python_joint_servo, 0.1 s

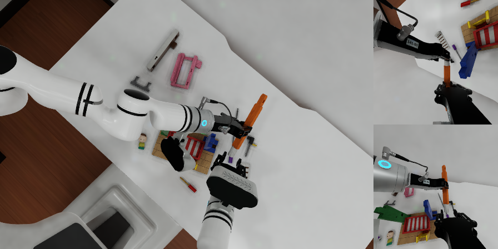R joints 19 104 49 108 6 -66 -133, 394 -110 170, 61 19 -77, 29 -96 0, 39. L joints -58 -103 -35 -67 -36 21 -86, 482 -75 190, 53 -57 -63, 11 78 -62, 21. Camera 319 -14 843, 9 9 -99, 68 -73 0
right.servo_j([0.337, 1.816, 0.861, 1.893, 0.100, -1.152, -2.318])
right.gripper.move(0.039)
left.servo_j([-1.005, -1.798, -0.612, -1.168, -0.627, 0.374, -1.495])
left.gripper.move(0.021)

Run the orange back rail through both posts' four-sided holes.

right.servo_j([0.343, 1.821, 0.860, 1.880, 0.100, -1.142, -2.320])
right.gripper.move(0.038)
left.servo_j([-1.008, -1.810, -0.607, -1.146, -0.628, 0.359, -1.491])
left.gripper.move(0.000)
